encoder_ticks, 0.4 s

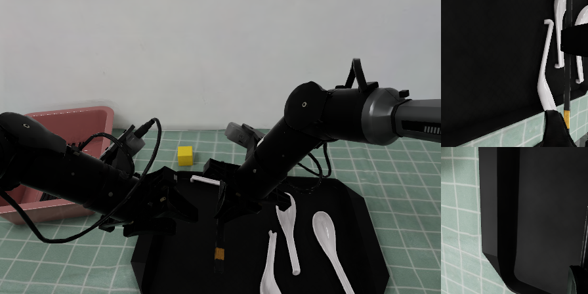R joints 30 117 -84 36 49 14, 331 26 109, 0 52 -85, -6 -85 -52, 10. L joints -10 89 -52 -55 51 21, 283 92 154, 12 -70 -70, -3 -71 70, 39. Camera 8 30 529, 75 0 -66, -1 -100 -1
2391,3382,1096,2455,2603,2205,10,1929,3056,1457,1418,2628,2284,39

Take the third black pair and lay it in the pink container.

2367,3377,1129,2613,2576,2054,0,1932,3069,1455,1409,2637,2296,39
